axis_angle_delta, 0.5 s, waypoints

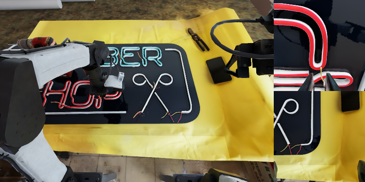R 267 -271 315, 46 1 -89, 2 -100 0, 98. L 346 160 48, 0 0 -100, -100 -9 0, 16. Camera 47 -2 566, 52 2 -86, 2 -100 -1

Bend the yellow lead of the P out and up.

right position: 0.0 0.0 0.0
left position: -0.2 0.0 -1.6; rotation: 0.42 0.35 0.84 0.4; gripper: 1.6
